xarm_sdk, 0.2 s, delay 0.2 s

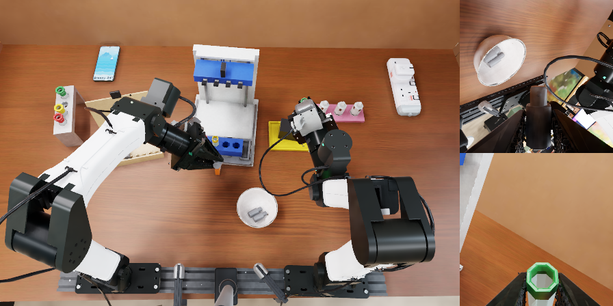R 415 -206 184, 98 18 -6, 19 -87 46, 17. L 250 19 191, -16 -79 -60, 39 -61 69, 16. Camera -44 -21 886, 41 1 -91, 1 -100 0
right.set_servo_cartesian([414.7, -205.6, 183.8, 96.9, -62.3, 94.5])
right.set_gripper_position(161)
left.set_servo_cartesian([249.9, 18.7, 191.0, 130.8, 23.8, 7.4])
left.set_gripper_position(154)

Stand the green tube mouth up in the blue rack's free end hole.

right.set_servo_cartesian([405.2, -260.2, 186.2, 94.7, -61.8, 89.6])
right.set_gripper_position(0)
left.set_servo_cartesian([235.4, -17.8, 147.7, 146.6, 2.9, -10.4])
left.set_gripper_position(0)
